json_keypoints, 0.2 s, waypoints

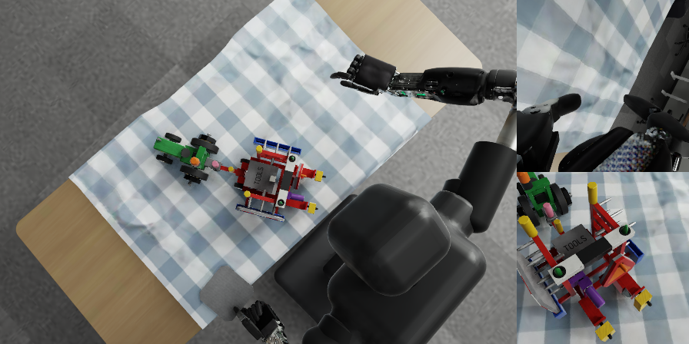R 393 -285 141, 65 32 -69, 54 44 72, 43, tips 16 17 146, -1 83 140, -2 40 81, -17 39 79, -33 39 78. L 139 354 3, 94 34 1, 1 0 -100, 5, tips 3 38 143, 18 69 133, 14 40 79, 28 40 75, 44 41 72. Camera 292 112 1104, 7 -7 -99, -70 -72 0
{"right": {"points": [314.6, -324.0, 223.3, 376.1, -299.1, 118.5, 409.7, -271.2, 163.6], "thumb": [15.9, 17.4, 146.2], "index": [-1.5, 83.3, 140.5], "middle": [-2.1, 39.9, 81.4], "ring": [-16.7, 38.9, 79.2], "little": [-33.1, 39.3, 78.4]}, "left": {"points": [26.5, 312.9, 1.9, 139.4, 353.7, -9.7, 139.2, 353.8, 15.0], "thumb": [3.1, 38.0, 143.0], "index": [18.4, 69.3, 133.2], "middle": [13.7, 40.4, 79.0], "ring": [28.0, 39.8, 75.2], "little": [44.2, 40.5, 72.1]}}

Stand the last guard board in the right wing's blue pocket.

{"right": {"points": [315.1, -324.8, 223.4, 375.1, -300.3, 116.9, 411.5, -270.9, 165.6], "thumb": [16.0, 18.6, 146.1], "index": [-1.4, 82.9, 140.4], "middle": [-2.1, 39.9, 81.3], "little": [-33.1, 39.4, 78.3]}, "left": {"points": [28.4, 305.8, 32.7, 143.2, 342.0, 37.0, 141.1, 340.7, 56.9], "index": [18.5, 69.9, 133.5]}}
